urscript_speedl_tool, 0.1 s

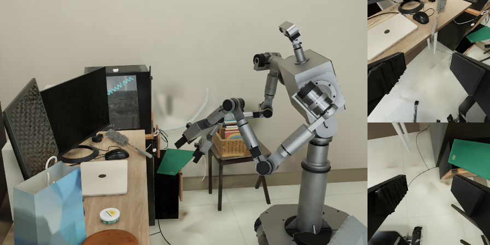R 73 1059 2265, -50 87 1, -1 -2 100, 72. L 0 692 1639, -61 70 37, 58 8 81, 72. Base. Camera 839, 0 34 94, 100 0 0

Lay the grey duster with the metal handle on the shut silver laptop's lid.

speedl(in_tool([0.000, 0.000, 0.000, 0.00, 0.00, 0.00]), a=5) # right
rq_move(1) # right
speedl(in_tool([0.000, 0.000, 0.000, 0.00, 0.00, 0.00]), a=5) # left
rq_move(4) # left
set_base([0.049, -0.004, -0.08])
